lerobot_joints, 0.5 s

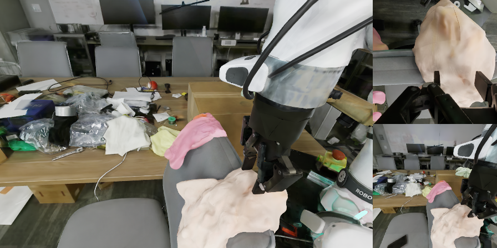R joints 22 -29 19 -150 10 122 -1, 288 255 397, 1 0 -100, -56 83 -1, 50. Camera 303 507 665, 37 -73 -58, -88 -47 3
{"j1.pos": 22.2, "j2.pos": -29.4, "j3.pos": 18.8, "j4.pos": -150.0, "j5.pos": 9.7, "j6.pos": 122.3, "j7.pos": -0.9, "grip.pos": 57}

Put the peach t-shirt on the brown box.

{"j1.pos": 22.2, "j2.pos": -26.9, "j3.pos": 19.3, "j4.pos": -151.1, "j5.pos": 10.2, "j6.pos": 125.3, "j7.pos": -0.5, "grip.pos": 57}
